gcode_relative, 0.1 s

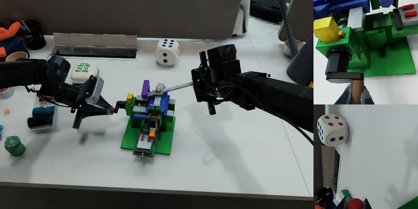R 504 -112 138, 73 29 -62, -57 -24 -79, 19. L 430 137 81, 6 -86 -52, -96 9 -25, 14. Camera -32 -36 616, 68 5 -73, 7 -100 0

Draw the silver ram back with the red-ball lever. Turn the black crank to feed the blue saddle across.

T1 G91 G1 X-0.2 Y0.1 Z-0.6 A0.0 B0.0 C0.0 S0.2
T2 G91 G1 X0.6 Y1.0 Z-0.6 A0.2 B0.0 C0.2 S0.0
